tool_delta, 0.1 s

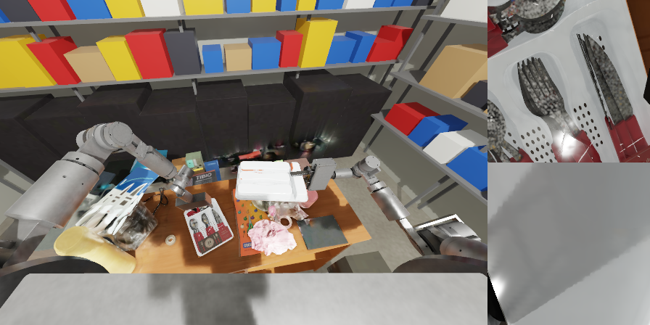R 209 590 467, -100 0 -8, 0 100 -7, 37. L -257 899 487, 19 96 21, 97 -21 10, 96. Base. Camera 1006, -1 72 69, 100 2 0

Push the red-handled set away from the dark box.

R500500500500500500483 L527484501510512501499 B500500500
